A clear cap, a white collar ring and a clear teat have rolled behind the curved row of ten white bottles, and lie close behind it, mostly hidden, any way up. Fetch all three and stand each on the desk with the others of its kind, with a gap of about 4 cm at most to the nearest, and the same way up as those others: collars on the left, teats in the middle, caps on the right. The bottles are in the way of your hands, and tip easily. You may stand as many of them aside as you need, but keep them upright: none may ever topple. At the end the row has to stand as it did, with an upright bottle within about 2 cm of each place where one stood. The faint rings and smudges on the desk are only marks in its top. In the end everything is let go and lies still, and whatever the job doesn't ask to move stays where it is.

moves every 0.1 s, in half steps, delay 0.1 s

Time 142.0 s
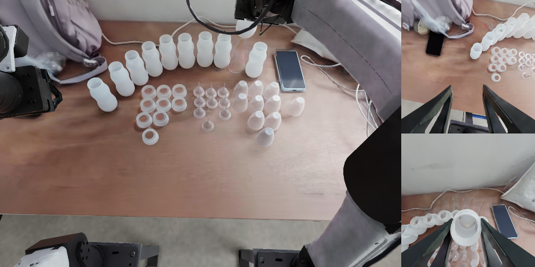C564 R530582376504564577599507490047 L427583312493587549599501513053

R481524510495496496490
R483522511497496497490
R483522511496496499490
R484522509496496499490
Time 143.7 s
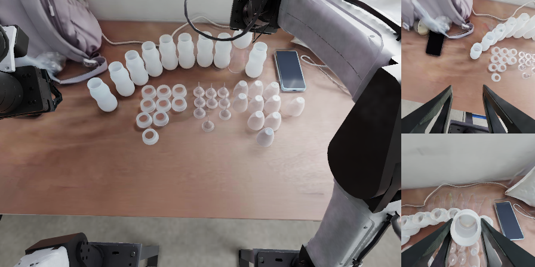C564 R529590378504568573599505490047 L427583312493587549599501513053

R497496501
hold
hold
R501530503492498497490
R501562504487498495490
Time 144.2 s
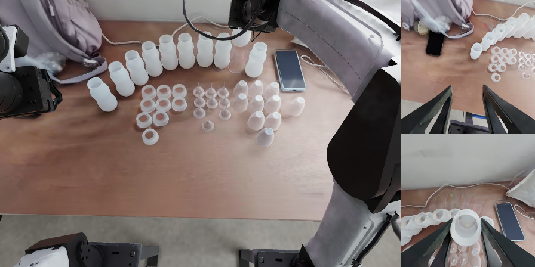C564 R528590378504568574599505490047 L427583312493587549599501513053

R501564504487498495490
R501576503483500494490
R502578501482500496490
R503558499486500497490
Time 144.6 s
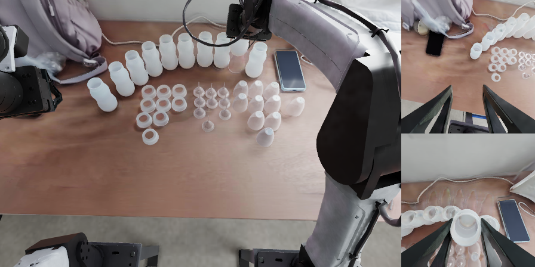C564 R528600379505572569600502491047 L427583312493587549599501513053

R503562497486500497490
R504564495486500497490
R504566495484500497490
R505566493484500497490
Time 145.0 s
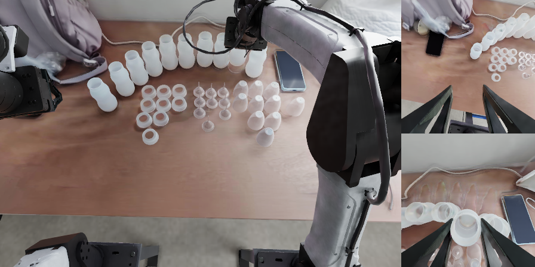C564 R528611380506577563600500490047 L427583312493587549599501513053

R505548493488500498490
R504528495492500497490
R504514495
R504512495
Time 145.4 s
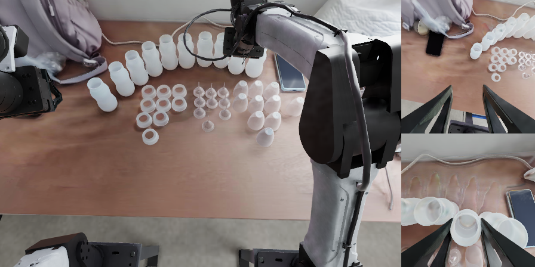C564 R528617380507580560600498491047 L427583312493587549599501513053

R504506495498500499514
R504500495498500499506
R504502495
R504502495
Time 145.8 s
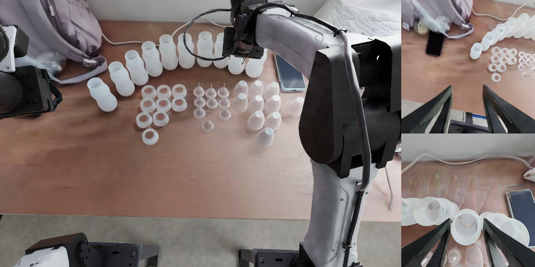C564 R528617380507580560600498491053 L427583312493587549599501513053

R502460501504500501500
R499418508508500503500
R508394496508502503500
R517386483508502503500
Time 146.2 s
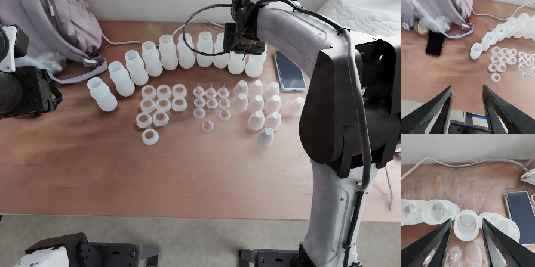C564 R528610381507579561600499491053 L427583312493587549599501513053

R532418450499502502500
R542432434499502502500
R548452417495502502500
R548480424491502501500
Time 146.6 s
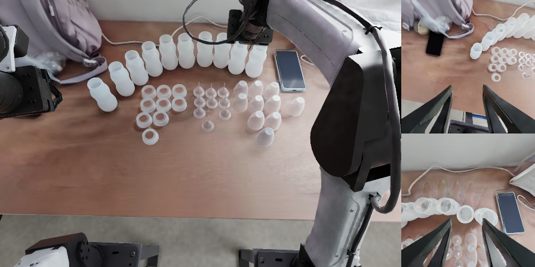C564 R530601375507579561600498491053 L427583312493587549599501513053

R551490422489504500500
R549490415489502500500
R552480406491504501500
R542474428
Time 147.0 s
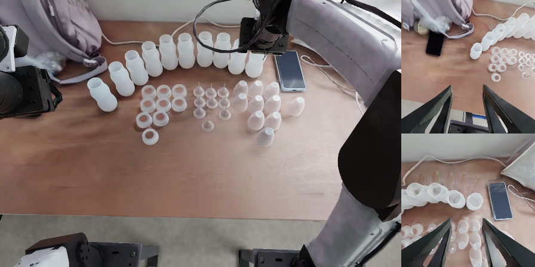C564 R537600363508582556599498489053 L427583312493587549599501513053

R542472428
R546480418
R554482407493504502500
R542484430495502502500
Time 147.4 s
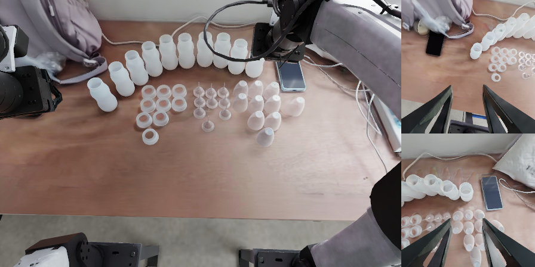C564 R541596354508582556599498488053 L427583312493587549599501513053

R540482429
R541490419493502502500
R548488405493504502500
R537488430
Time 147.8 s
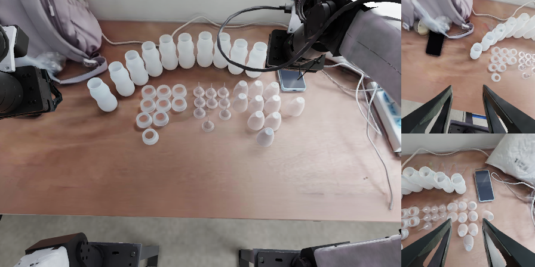C564 R548592343509583555599498487053 L427583312493587549599501513053

R535488430
R539496418493502502500
R546494404490502503500
R533492429495502502500
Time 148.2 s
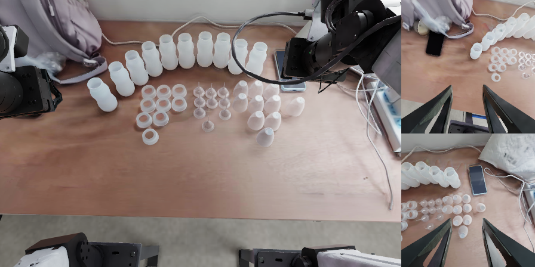C564 R554588333510583554599498485053 L427583312493587549599501513053

R531492430
R534502421490500503500
R540502410490502503500
R528496431
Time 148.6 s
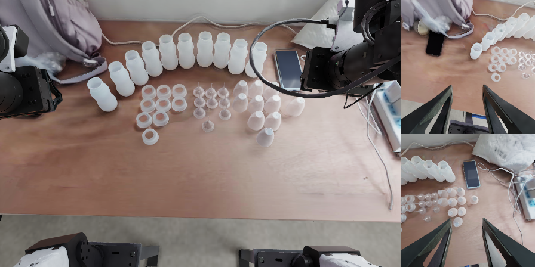C564 R559585324510584553599499484053 L427583312493587549599501513053

R524498438495500502500
R520506443491500501500
R521508446491500501500
R517506451
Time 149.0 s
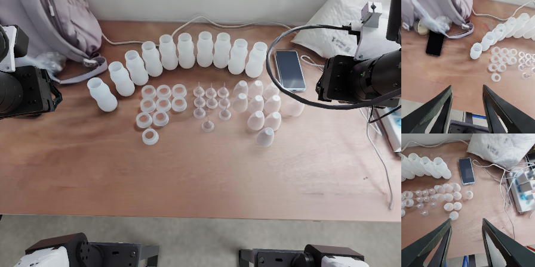C564 R563582317511584553599498483053 L427583312493587549599501513053

R514508454
R510510459495500502500
R509512461493502502500
R509514461493502502500
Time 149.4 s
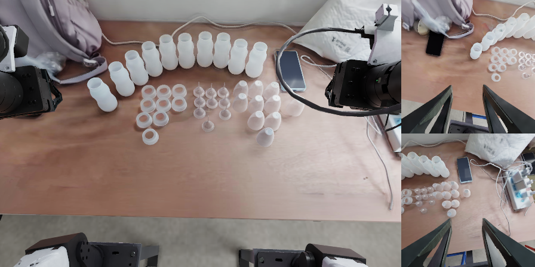C564 R565580314511584553599498483053 L427583312493587549599501513053

R509514463493502502500
R509512463495502502500
R505514468495502502500
R504516472495500502500
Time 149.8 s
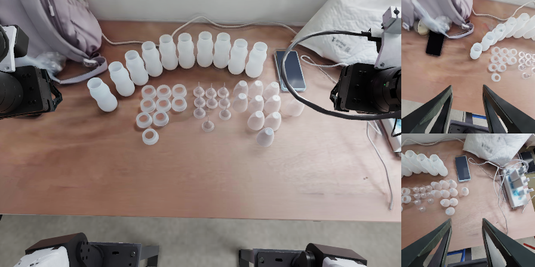C564 R566580312512584553598497483053 L427583312493587549599501513053

R502520475492500504500
R502520475492502504500
R500520477492502504500
R500520477494502504500
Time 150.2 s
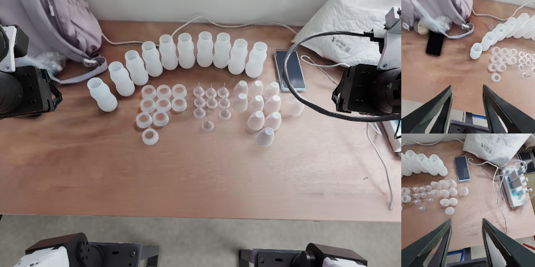C564 R566580311512585552598497483053 L427583312493587549599501513053

R500514483
R500506489
R499502496
R499504497
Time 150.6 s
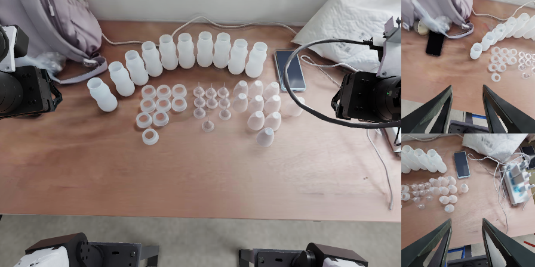C564 R567582309511585551598498482053 L427583312493587549599501513053

hold
hold
hold
hold
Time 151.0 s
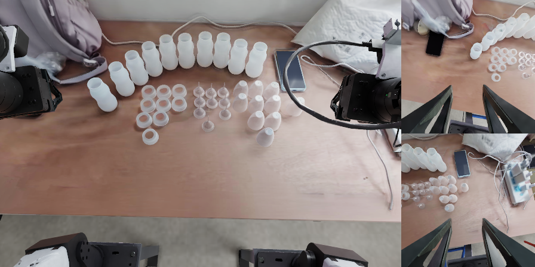C564 R566582309511586551598498482053 L427583312493587549599501513053

hold
hold
hold
hold
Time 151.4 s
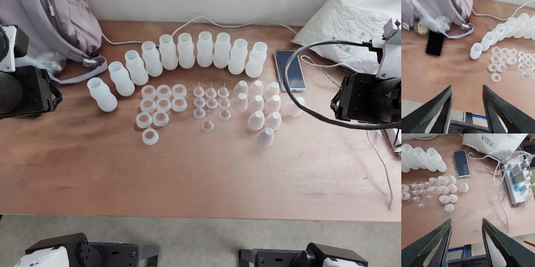C564 R566582309511586551598498482053 L427583312493587549599501513053

hold
hold
hold
hold
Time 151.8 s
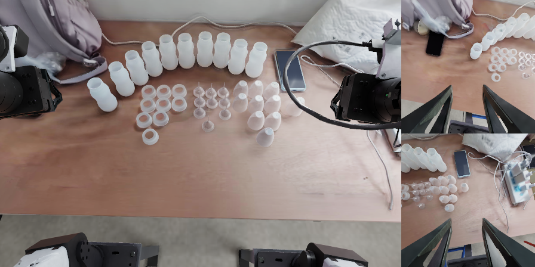C564 R566582309511586551598498482053 L427583312493587549599501513053

hold
hold
hold
hold
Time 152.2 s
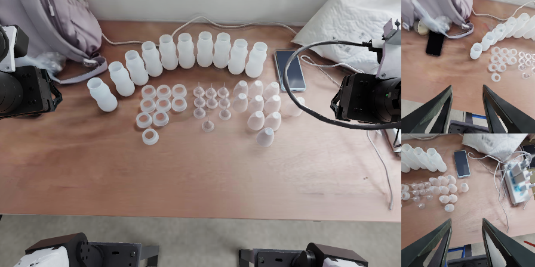C564 R566582309511586551598498482053 L427583312493587549599501513053

done
